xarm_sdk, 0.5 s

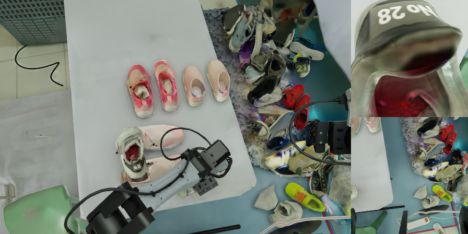R 276 -352 419, 47 0 -88, -1 -100 -1, 98. L 246 -62 97, 5 -14 -99, -91 -42 1, 74. Camera 98 32 1052, 35 -3 -93, -7 -100 0
right.set_servo_cartesian([276.2, -352.2, 419.1, -179.5, -27.9, -0.6])
right.set_gripper_position(850)
left.set_servo_cartesian([245.5, -62.3, 97.4, 179.4, -8.3, -64.9])
left.set_gripper_position(643)

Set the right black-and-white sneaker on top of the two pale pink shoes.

right.set_servo_cartesian([276.2, -352.2, 419.1, -179.6, -28.0, -0.6])
left.set_servo_cartesian([307.2, -34.5, 125.2, 190.4, -8.9, -39.4])
left.set_gripper_position(555)
